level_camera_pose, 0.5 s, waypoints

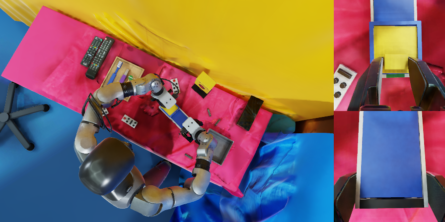R 94 1110 84, -44 78 44, 72 1 69, 66. L 1 1068 179, 35 86 -38, -74 0 -67, 28. Camera 1131, 0 99 14, 100 0 0
R524778271456578544572501569066 L500767295535586462426500433028

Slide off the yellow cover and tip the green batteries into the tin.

R525778270458580543573501569026 L492767304534587464428500431000
